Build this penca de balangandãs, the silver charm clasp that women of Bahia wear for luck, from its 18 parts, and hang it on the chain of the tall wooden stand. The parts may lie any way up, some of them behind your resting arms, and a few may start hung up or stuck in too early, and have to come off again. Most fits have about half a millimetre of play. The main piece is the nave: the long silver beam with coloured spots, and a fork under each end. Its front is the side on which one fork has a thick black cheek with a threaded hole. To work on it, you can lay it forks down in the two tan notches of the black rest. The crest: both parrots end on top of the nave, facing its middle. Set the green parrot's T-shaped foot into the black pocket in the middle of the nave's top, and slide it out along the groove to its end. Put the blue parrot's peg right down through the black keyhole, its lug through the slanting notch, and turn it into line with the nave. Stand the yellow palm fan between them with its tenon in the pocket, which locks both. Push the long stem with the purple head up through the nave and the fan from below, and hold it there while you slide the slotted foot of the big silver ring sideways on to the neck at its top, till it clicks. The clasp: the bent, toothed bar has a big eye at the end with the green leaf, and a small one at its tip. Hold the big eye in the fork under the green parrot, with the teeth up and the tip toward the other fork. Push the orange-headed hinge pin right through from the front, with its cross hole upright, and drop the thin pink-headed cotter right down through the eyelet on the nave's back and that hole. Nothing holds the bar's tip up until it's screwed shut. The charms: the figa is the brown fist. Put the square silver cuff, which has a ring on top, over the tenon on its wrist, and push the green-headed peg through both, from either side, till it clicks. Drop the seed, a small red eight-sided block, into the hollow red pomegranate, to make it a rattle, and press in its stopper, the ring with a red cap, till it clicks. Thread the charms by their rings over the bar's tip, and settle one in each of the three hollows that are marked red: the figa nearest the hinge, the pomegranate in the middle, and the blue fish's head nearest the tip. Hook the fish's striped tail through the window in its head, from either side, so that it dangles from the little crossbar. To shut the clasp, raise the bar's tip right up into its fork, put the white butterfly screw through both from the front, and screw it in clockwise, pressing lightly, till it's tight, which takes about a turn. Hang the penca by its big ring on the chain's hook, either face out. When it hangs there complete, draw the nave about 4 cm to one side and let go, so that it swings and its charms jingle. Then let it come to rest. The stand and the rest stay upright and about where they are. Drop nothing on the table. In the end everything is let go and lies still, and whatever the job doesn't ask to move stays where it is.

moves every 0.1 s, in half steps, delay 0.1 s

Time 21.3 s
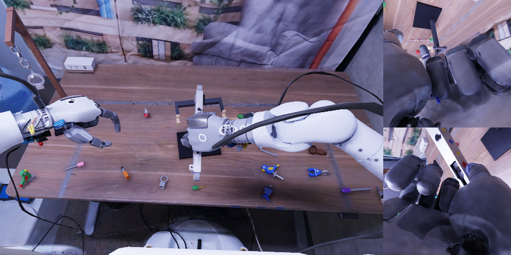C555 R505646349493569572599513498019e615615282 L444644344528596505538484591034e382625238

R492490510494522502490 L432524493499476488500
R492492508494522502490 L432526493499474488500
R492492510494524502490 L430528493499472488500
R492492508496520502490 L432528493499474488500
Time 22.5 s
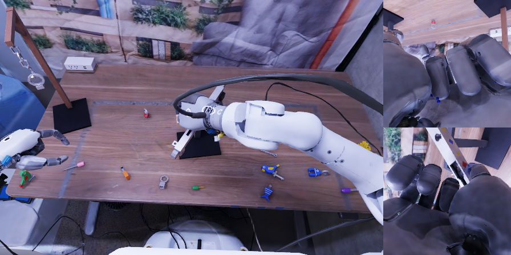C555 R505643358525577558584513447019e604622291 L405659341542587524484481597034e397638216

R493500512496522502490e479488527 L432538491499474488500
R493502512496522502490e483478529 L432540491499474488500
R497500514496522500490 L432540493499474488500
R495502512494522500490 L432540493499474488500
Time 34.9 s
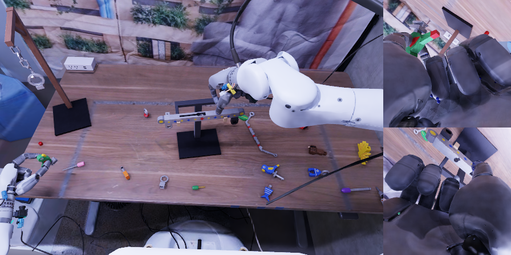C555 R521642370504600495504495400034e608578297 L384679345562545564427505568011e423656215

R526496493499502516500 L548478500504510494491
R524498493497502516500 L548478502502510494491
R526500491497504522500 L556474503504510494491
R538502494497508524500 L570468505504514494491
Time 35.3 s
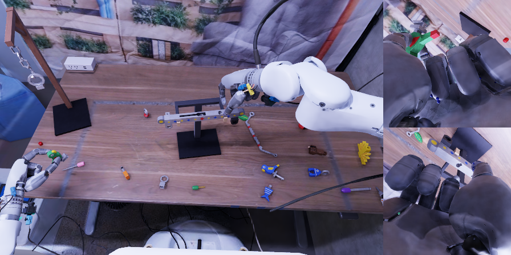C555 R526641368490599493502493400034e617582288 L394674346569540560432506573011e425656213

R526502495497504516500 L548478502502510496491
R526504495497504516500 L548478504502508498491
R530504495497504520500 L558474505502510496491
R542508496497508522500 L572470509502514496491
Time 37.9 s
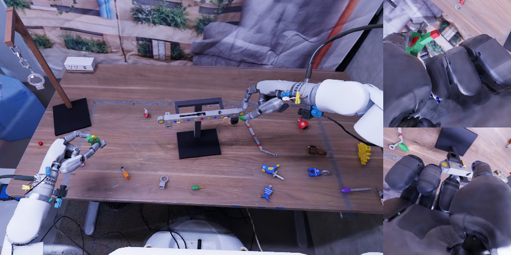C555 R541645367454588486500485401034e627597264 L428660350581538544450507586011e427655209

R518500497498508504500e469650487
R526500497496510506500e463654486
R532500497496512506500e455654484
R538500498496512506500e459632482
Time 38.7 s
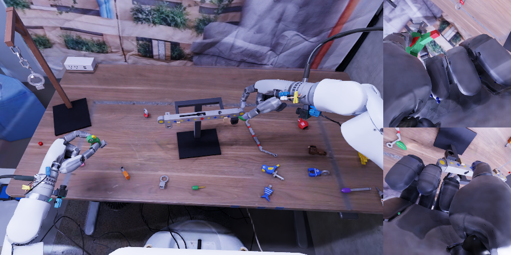C555 R540644367453587487500485401034e620622265 L428660350581538544450507586011e427655209

R524504495496506502500
R528506495496508502500
R526506495496508502500
R518504495
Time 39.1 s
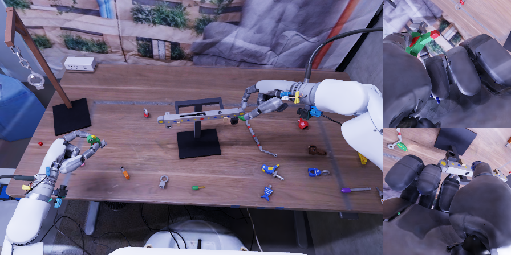C555 R541645367453587487499484401034e619624265 L428660350581538544450507586011e427655209

R510502498
R506500498
hold
hold
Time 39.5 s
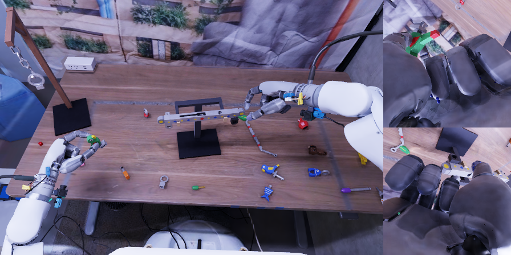C555 R543645366452587487498484401034e619624263 L428660350581538544450507586011e427655210

hold
hold
R520516497500504506505 L524484507502506498491
R540532492498508510505 L551470516502512498491
R556546489497512512500 L567458521504516496491
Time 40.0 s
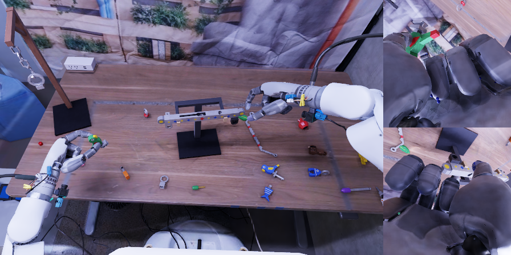C555 R545646366450586488497484401037e619625260 L430659351583538542452508587011e427655210

R538530492498508508500 L545468514504512498491
R538530492498508508500 L545472516504510498491
R544532492498508510500 L553468520504512500491
R556544491497512512500 L569460521504516500491
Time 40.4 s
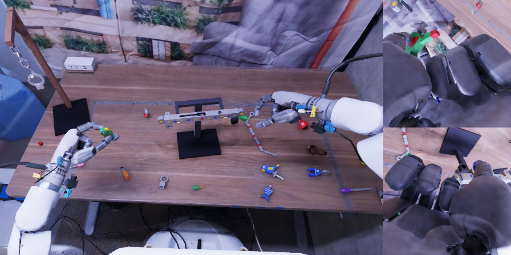C555 R553652364444582490493483402038e620629252 L440654354586536536459507591011e425656213

R538530494498508508500 L545470514504510500491
R538530492498508508500 L547474516502510502491
R544532492498510510500 L557476519500512504491
R556544489497512512500 L573466523502516506491
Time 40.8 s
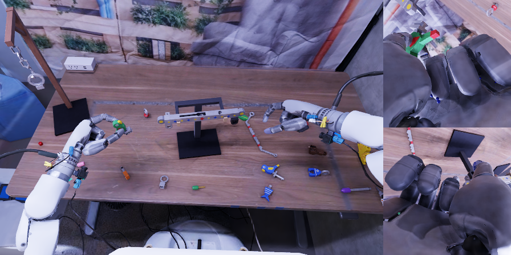C555 R560658362438578493488482402038e618632245 L450649357589536529466506594011e424658218

R538530492498508508500 L549474516504510504491
R538530494498508510500 L549476516502508504491
R544532492499508512500 L559480519500510508491
R556544491497512512500 L573472521502514510491e480504543
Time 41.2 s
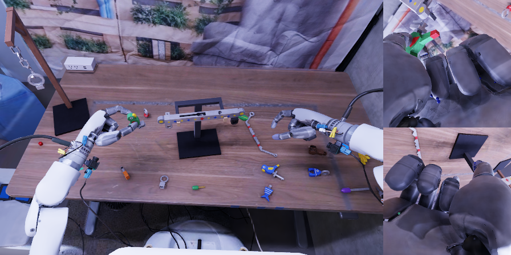C555 R568664361433574495485480403038e616635239 L460646360589539523473505596011e423659223

R538528494498508508500 L549476514502508506491
R538528494498508508500 L551480514502506508491
R544532492500510510500 L561484519500508510491
R556544489499512512500 L577476521501512512491
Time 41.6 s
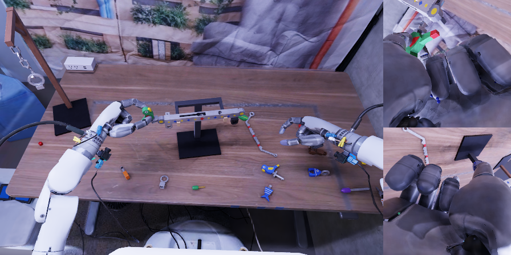C555 R574669360429570498482478404038e615638236 L469644363588544519477504597011e420660229

R536530492498508508500 L551480514502508508491
R518512497 L553482514502506510491
L561490519501504516491
L577482521501506516491
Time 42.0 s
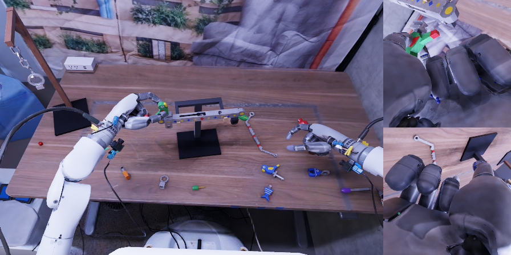C555 R581675358425566501477477405038e613640233 L482642367584552514482503598011e419660238

L555482512502506510491
L555488512503504512491
L559498517501500516491
L569492515501502514491
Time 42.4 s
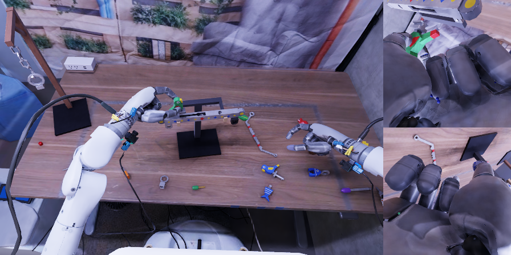C555 R581675358425566502477477405038e613640233 L493642370579560513483501598011e419661247

L557490511503504512491e496494554
L542498510502502510491e494494540
L530506509502500508491
L526508505500502506491
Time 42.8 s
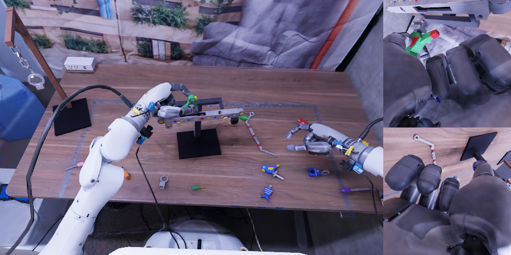C555 R582675358425566502477477405038e613640233 L502642373574566513483499599011e419660255

L520508505500500506491
L516506507
L516506503500500502491
L512506505500500504491
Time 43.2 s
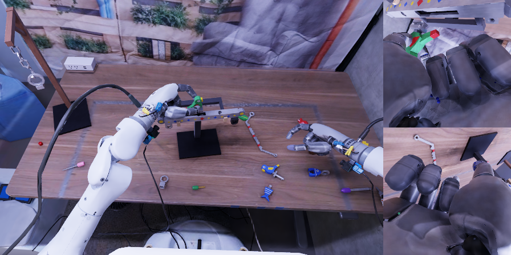C555 R582675358425566502477477405038e613640233 L506645374571569513483499599011e419660258

L512504505
L512504503
L506502504
L502498502
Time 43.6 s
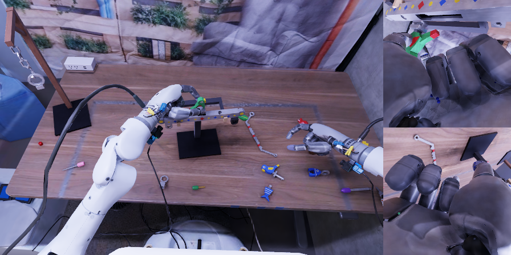C555 R582675358425566502477477405038e613640233 L508646374570570513483499599011e420660259

L502494502
L502494502
L500494502
L500496502
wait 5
L498502500502500502491
L498506500
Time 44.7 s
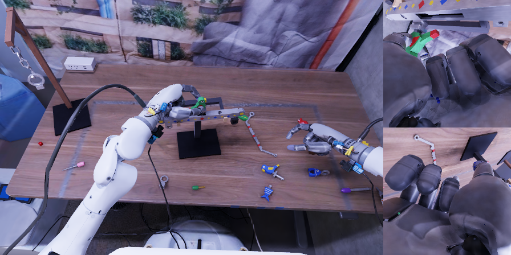C555 R582675358425566502477477405038e613640233 L508646374570570513483498599011e420660259

L500512500
L500516500
L500516498
L502514496
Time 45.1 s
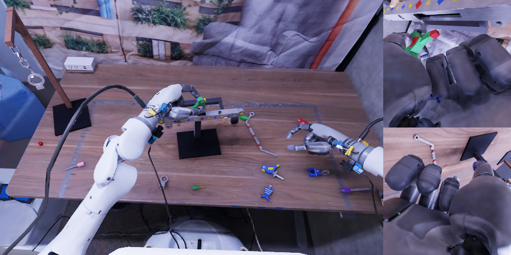C555 R582675358425566502477477405038e613640233 L508647375570570514483497599011e420660259

L502510496
L502508498
L502506498
L502506496
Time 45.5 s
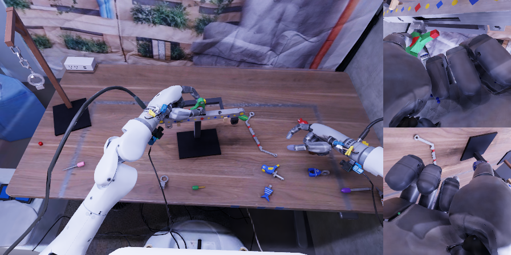C555 R582675358425566502477477405038e613640233 L508648375570570514483497599011e420660259

L500504496
hold
hold
L498500500
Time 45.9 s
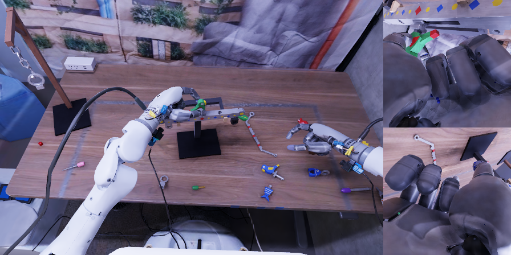C555 R582675358425566502477477405038e613640233 L508649374570571513484497599011e420660258

L498500502
L498500504
L498500504
L500500504
L502500504
L502500502
hold
L502500498
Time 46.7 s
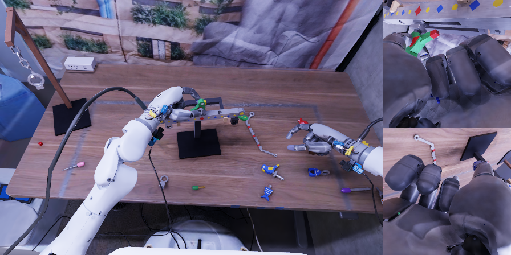C555 R582675358425566502477477405038e613640233 L508649375570571513484497599011e420660258

L500500498
L498500498
hold
L496502500
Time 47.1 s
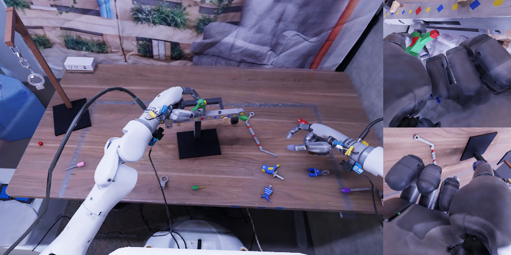C555 R582675358425566502477477405038e613640233 L508649374570571514483497599011e420660258

hold
L498502502
L500502502
hold
L502508502
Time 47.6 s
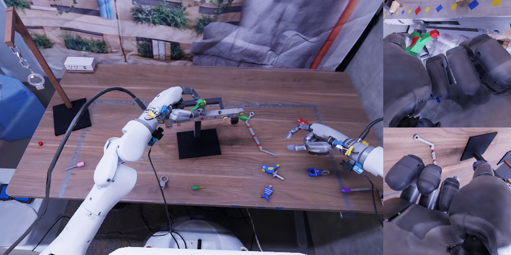C555 R582675358425566502477477405038e613640233 L508649374570571514484497599011e420660258

L500514500
L500514500
L500512498
L502506498
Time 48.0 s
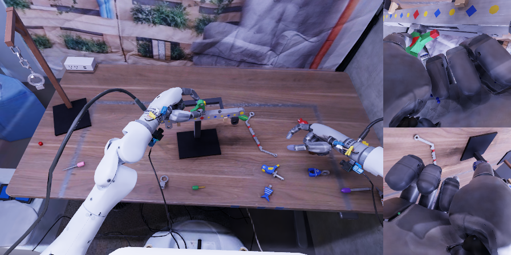C555 R582675358425566502477477405038e613640233 L508650375570570514483497599011e420660258

L502504498
hold
hold
hold
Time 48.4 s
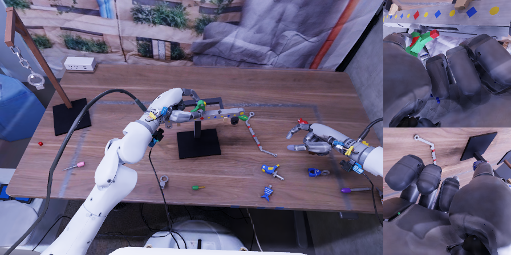C555 R582675358425566502477477405038e613640233 L508650374570571514484497599011e420660258

hold
hold
hold
hold
L488500501
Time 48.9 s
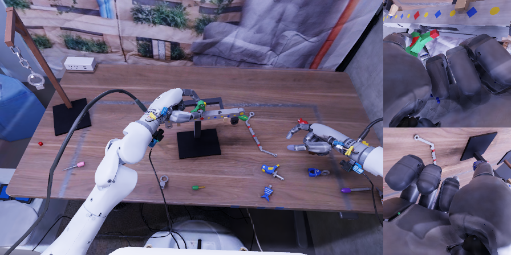C555 R582675358425566502477477405038e613640233 L508651374570571514484497599011e420660257

L476500499498500500491
L466500500
L464498500496500500491
L464498500
